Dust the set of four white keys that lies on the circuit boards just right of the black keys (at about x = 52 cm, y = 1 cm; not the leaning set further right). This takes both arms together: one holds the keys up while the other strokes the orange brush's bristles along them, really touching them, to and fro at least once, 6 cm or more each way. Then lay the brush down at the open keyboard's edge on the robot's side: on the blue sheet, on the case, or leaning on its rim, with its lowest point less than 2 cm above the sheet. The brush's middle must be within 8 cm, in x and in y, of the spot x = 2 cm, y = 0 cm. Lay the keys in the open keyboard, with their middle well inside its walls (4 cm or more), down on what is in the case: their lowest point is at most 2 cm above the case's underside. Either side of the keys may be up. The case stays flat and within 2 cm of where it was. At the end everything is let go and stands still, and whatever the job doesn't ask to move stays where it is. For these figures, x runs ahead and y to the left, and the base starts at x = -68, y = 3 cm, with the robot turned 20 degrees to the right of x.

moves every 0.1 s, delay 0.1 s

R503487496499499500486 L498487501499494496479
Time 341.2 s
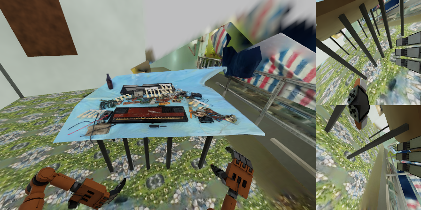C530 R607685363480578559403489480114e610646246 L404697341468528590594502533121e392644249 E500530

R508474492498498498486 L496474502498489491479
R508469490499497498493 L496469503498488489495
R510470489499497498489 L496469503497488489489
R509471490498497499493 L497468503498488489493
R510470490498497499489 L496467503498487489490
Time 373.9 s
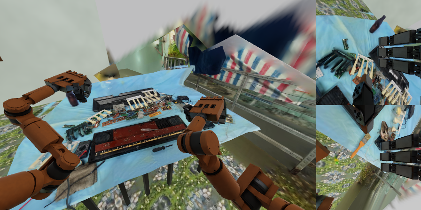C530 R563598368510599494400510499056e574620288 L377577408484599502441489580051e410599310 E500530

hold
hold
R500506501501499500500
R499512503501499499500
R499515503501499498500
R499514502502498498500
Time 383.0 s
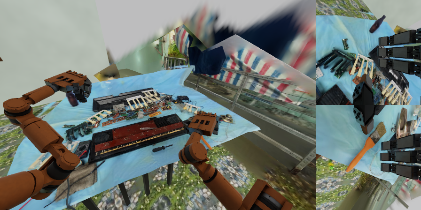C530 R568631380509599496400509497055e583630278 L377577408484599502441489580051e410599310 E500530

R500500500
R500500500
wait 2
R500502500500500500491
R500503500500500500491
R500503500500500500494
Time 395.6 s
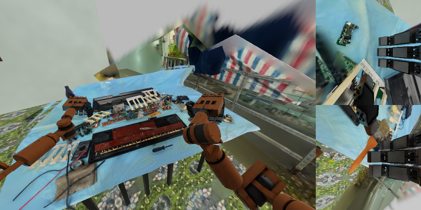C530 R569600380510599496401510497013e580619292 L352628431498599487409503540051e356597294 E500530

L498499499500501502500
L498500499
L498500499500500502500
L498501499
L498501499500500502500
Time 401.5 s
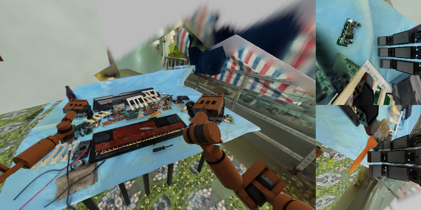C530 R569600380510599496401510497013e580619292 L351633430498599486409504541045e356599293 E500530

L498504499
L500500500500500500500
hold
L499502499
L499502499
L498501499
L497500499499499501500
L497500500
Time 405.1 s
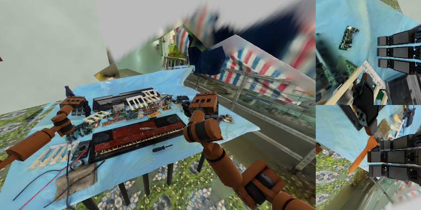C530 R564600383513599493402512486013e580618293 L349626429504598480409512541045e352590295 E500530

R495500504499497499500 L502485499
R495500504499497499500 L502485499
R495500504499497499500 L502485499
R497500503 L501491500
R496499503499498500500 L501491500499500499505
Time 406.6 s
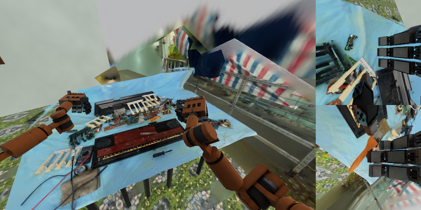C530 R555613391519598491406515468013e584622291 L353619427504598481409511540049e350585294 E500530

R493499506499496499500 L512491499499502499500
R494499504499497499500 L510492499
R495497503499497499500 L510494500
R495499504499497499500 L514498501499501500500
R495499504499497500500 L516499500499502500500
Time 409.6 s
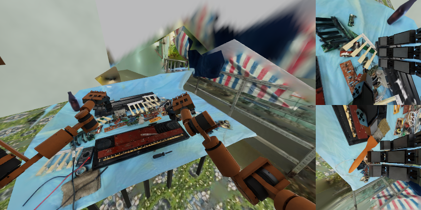C531 R540618400531594487420518442013e581621294 L394620430500599483417509555049e366601303 E500530

R495499504499497499500e495500498 L515500500500501500500
R495500504499497500500 L515499501500502500500
R495500503499497500500 L515499501
R496499503 L513499500
R496499503500498499500 L513499500501502500500
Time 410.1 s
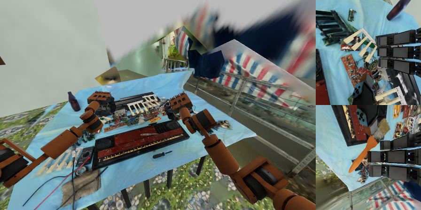C531 R538618402532594487424518438013e580620294 L402621430500599483418509556049e370603304 E500530

R495499504499497499500 L514499501e511507500
R495499504499497500500 L515499501e514507501
R495499504499497500500e495499499 L516500500500502499500
R495499504499497499500e494499499 L515499500
R494498504499497499500 L515499500
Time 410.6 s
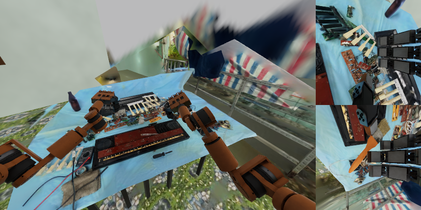C531 R536617405534593487427518434013e579618296 L409620430499599484419509559049e375605304 E500530

R494499503499497500500 L516500500500501500500
R496499503500498500500 L513500501500502500500
R496499503499498499500 L512499501
R496500504499497499500 L514498500501501500500e513506500
R495499504499497500500 L515499500e514507499
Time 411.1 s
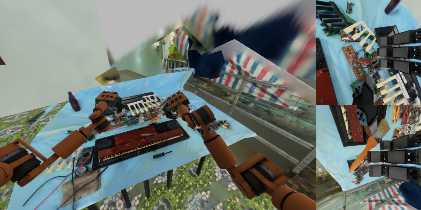C531 R533617406536592487430517430013e579617297 L416621430498599484421508560049e379605305 E500530

R495499504499497499500e495498499 L515498501501502499500
R495499504499497499500e493498499 L515500501
R495500503499497500500 L515499501500502500500
R495499503499497500500 L516499500
R495499503 L513499500e513504500
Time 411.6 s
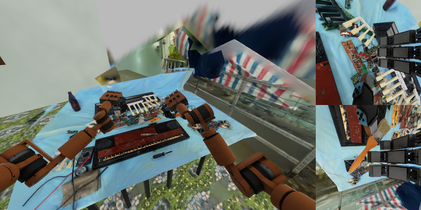C531 R531617408538592487435517426013e578615298 L424621430498599485422508563049e385607306 E500530

R495499504500498499500 L513499500501501500500e513504499
R496500504499497499500 L515500500
R495499503499497500500 L515500500500502500500
R495499503499497500500e494497500 L515499501
R495499504499497499500e493497500 L515499501500502500500
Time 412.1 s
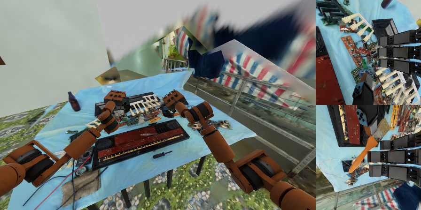C531 R529617410540591488438517423013e577613299 L430621430497599486423507564049e390607306 E500530

R495499504499497499500 L516498500
R495499503 L515499500501501500500
R496499503499498500500 L513499500e512503499
R495499504499497500500 L513499500500502500500
R494499504499497500500 L515499501
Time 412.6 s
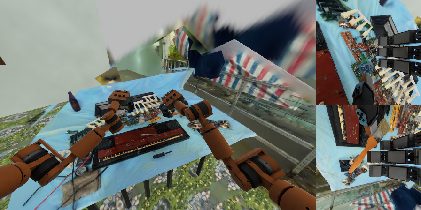C531 R526617412541590488442516420013e576611300 L438620430497599487425506566049e395607306 E500530

R495499504499497499500e494496500 L515499501
R495499504499497499500e493496500 L515499500501502500500
R494500503499497500500 L515499500
R495499503499497500500 L515499500
R496498504499498499500 L515499500500502500500
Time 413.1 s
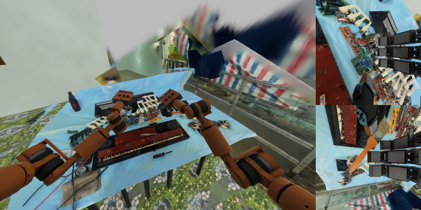C531 R524617414543589489447515417013e575609301 L445621430496599487427506568049e399607306 E500530

R496499503499498499500 L513498501
R496499503 L511499501
R496499503500498500500e494498499 L511499500
R496499502500497500500e494498499 L511499500500501500500
R496500501 L509499500
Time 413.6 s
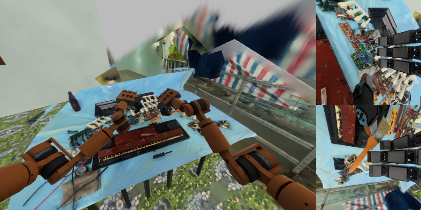C531 R522615416545589491451516414013e574606303 L451621430496599487428506569049e404606307 E500530

R497500502499499500500 L509499500501501500500
R497499502499499499500 L508499501
R498499502 L507499500
R498499502500498500500 L506499500500501499500
R498499501 L505499500
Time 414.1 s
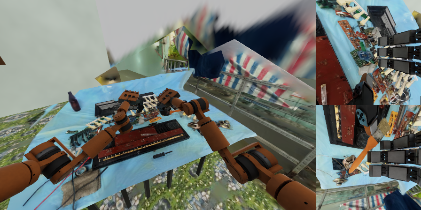C531 R521616417546588490452515413013e573605303 L455621430495599488429505570049e406605307 E500530

R498499501e494499498 L505499500
Re492498498 L505499500
R498500501499499500500 L505499500
L504499501500501500500
R499500500 L503499501
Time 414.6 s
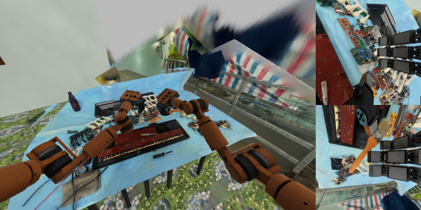C531 R520617417546588490454514412013e572604303 L457621430496599488429506571049e407605307 E500530

R499499501 L503499500
R499500501 L503499500
R498499501500499500500 L503499500
L503499500
Re494499498 L503499500
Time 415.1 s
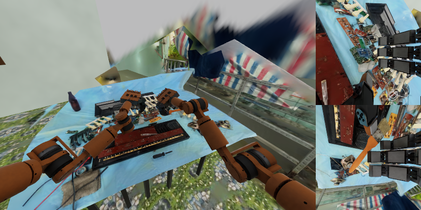C531 R520616417546588490455514412013e572603303 L458621430495599488430506571049e408604307 E500530

R499500501e494499498 L503499500
R498500500499499500500 L503499500
R499500501 L504499500
L503500500500501500500
L503500500
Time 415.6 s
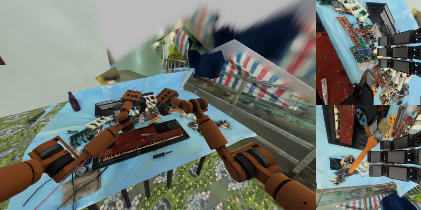C531 R519616418546588490455513411013e571603303 L460621430495599488430506571049e409604307 E500530

L503499500
L502499500
hold
hold
hold
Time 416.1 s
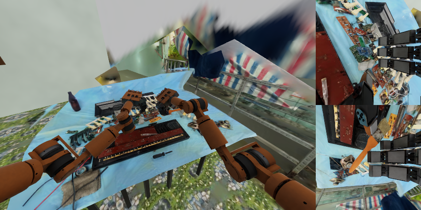C531 R519616418547588490456514411013e570603304 L460621430495599488430505571049e409604307 E500530

hold
B503505505
B506509509
B508513513
B510516516
B511517518
B512517519
B512517519
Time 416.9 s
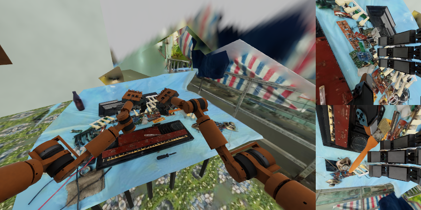C531 R519616422547588491457514411013e572602308 L460620433496599488429506570049e411603309 E500530

B512517519
B512517519
B511517519
B511517519
B511517519
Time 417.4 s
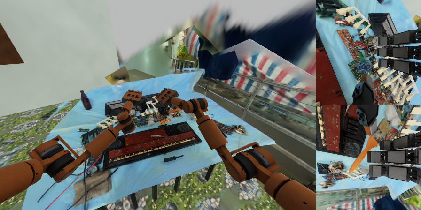C530 R517615417547588491457514411013e570601303 L458619428496599488429506570049e409602304 E500530

B512517519
B512517519
B512517519
B512517519
B511517519
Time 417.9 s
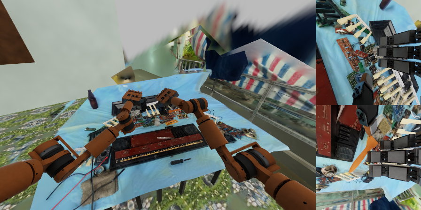C531 R516615420547588491458514410013e571601307 L457619431496599488428506570049e410602306 E500530

B511517519
B511517519
B512517519
B512517519
B512517519
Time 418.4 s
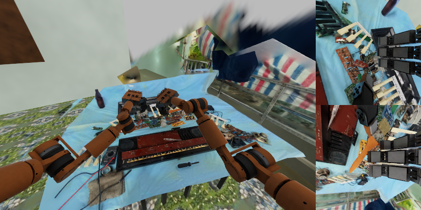C531 R519615419547588491457514411013e572601305 L461619431496599488429506571049e411602307 E500530

B512517519
B512517519
B512517519
B512517519
B512517519
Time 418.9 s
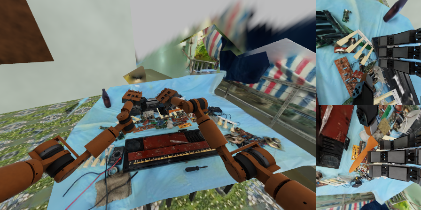C531 R520617420547588491458514410013e574603307 L461621431496599488429506570049e413604307 E500530

B511517519
B511517519
B511517519
B512517519
B512517519
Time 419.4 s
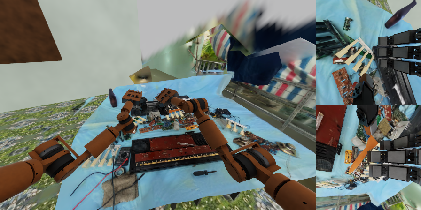C530 R520612420547588491458514410013e574599307 L461617431496599488429506570049e413600307 E500530

B512517519
B512517519
B512517519
B512517519
B512517519
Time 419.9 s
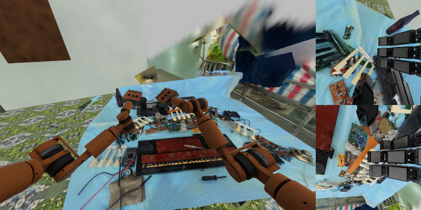C530 R516609425547588492458514410013e571595312 L458613435496599488428506569049e410596311 E500530

B512517519
B512517519
B512517519
B512517519
B512517519
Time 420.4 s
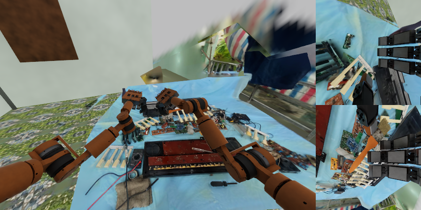C531 R526617417547588492458514410013e580604304 L467621428496599488428506570049e419605303 E500530

B512517519
B509513515
B506508510
B504504506
hold
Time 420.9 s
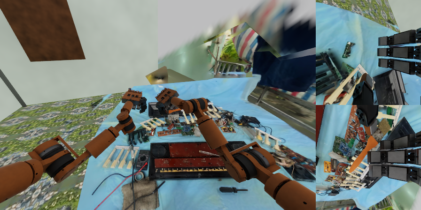C530 R518615422547588491457514411013e571601308 L459619433496599488429506570049e410602309 E500530

hold
hold
hold
L500501501e500500500
L500506504501499500500e502500499
L501513507502498500500e505500499
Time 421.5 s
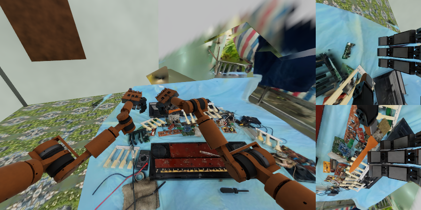C530 R518615422547588491457514411013e571601308 L460620434496599488429506570049e411602309 E500530

L503519507e507500498
L506524506502500501500e508500498
L509528504501501501500e509500498
L509532501500502503500e509499498
L510531498499503503500e508499498
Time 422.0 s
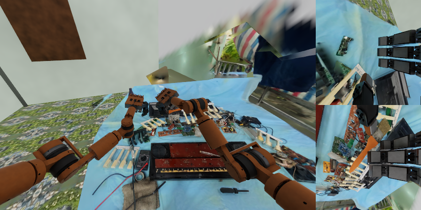C530 R518615422547588491457514411013e571601308 L463632437496600491429504570049e415601309 E500530

L508526497499503503500e506500498
L506516498e504500499
L502506499e502499500
hold
hold
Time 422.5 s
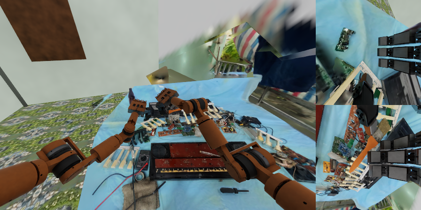C530 R518615422547588491457514411013e571601308 L466641436494599490431503572049e417601308 E500530

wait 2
R501501502e498499499
R505508506499502500500e490499496
R508518508498504500500e482499491
R508530505496505499500e479499488
R504538499495504498500e479498488
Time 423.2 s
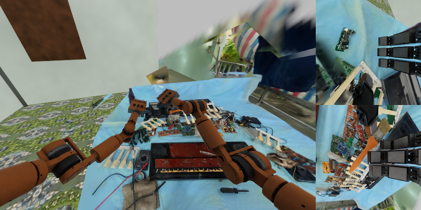C530 R522621425547587486453512413013e566600305 L466641436493599490431503572049e417601308 E500530

R499537495495502498500e482499489
R497526495496501499500e488498493
R498511497e495499497
R499502499
hold
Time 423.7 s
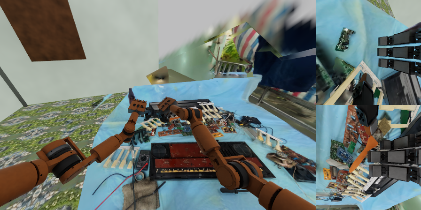C530 R521633423548585480451507413013e560600302 L466641436493599490431503572049e417601308 E500530

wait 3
R500500500
R500502500
R500502500
R500502500
R500502500e507503503
R500502500e508503504
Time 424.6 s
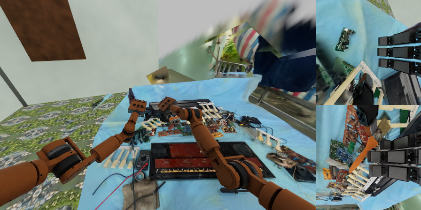C530 R520633423548586481451508413013e560600302 L466641436493599490431503572049e417601308 E500530

R502502500
R501501500
R500502500
R500502500
R500502500
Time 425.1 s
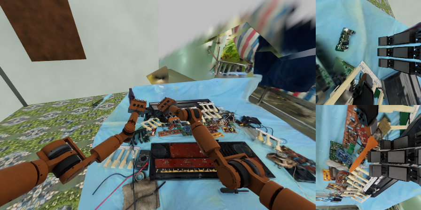C530 R520634422548586481452508413013e562601302 L466641436493599490431503572049e417601308 E500530

R500503500
R500503500e507502503
Re506502503
hold
hold
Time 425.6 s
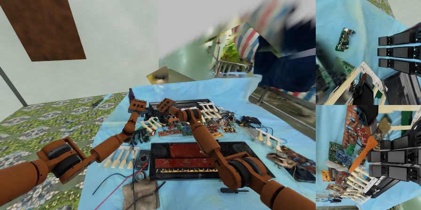C530 R520636422548585481452508413013e563602303 L466641436493599490431503572049e417601308 E500530

hold
L500501500
L500502500
R500499500 L500502499
L500502499
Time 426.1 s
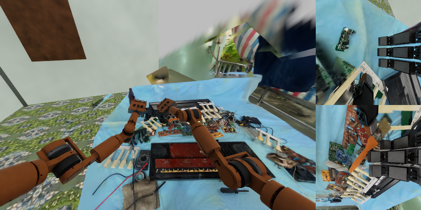C530 R520636422548585481452508413013e563602303 L466641436494599490431503572049e417601308 E500530

L500502500501500500500
L500502500
R500499500 L499502499
Re506500503 L500502499501500501500
Re506501503 L500503499
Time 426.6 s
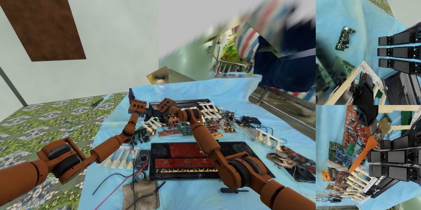C530 R520635422548586481452508413013e563602303 L466641436493599491431502572049e417602308 E500530

R501499500
L500502499
R500499500 L500502499501499500500
L500502499
L499502499
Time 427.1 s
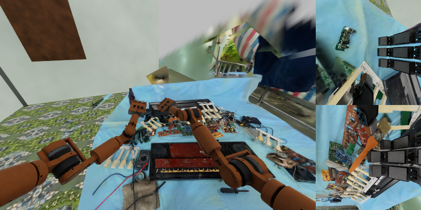C530 R520635422548585481452508413013e564602304 L466642435493599492430500572049e417602308 E500530

L500502499
hold
hold
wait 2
L500501500500500501500
L500502500
